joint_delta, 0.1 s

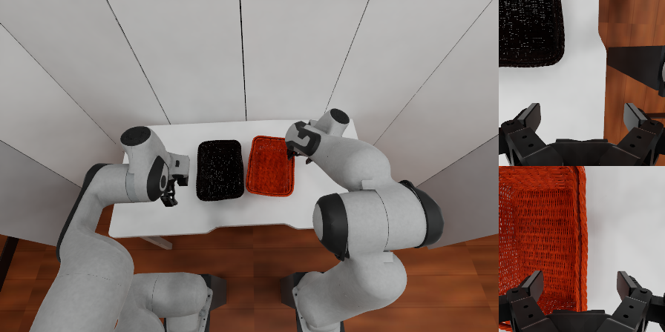R joints 21 8 -21 -135 28 141 -59, 514 -212 150, 3 25 -97, -13 -96 -25, 75. L joints 0 -40 1 -154 0 112 44, 322 258 303, -5 -1 -100, -100 -3 5, 85. Camera 8 -12 1117, 44 1 -90, -1 -100 -2

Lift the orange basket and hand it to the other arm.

R495574529511565550452485
